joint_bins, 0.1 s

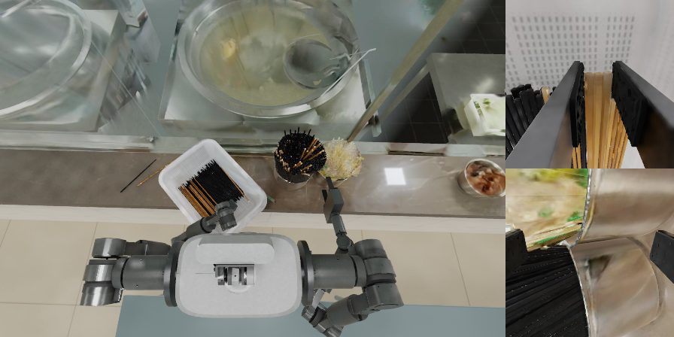R joints 71 -103 -56 -115 53 44 30, 391 -418 145, 92 1 -40, -40 -1 -92, 94. L joints -89 -106 163 -112 10 136 70, 229 133 60, -3 16 -99, -67 73 13, 19. Camera 24 -37 1335, 36 0 -93, -1 -100 0

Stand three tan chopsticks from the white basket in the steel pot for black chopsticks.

128 128 128 128 128 128 128 254 129 127 127 128 130 128 130 37
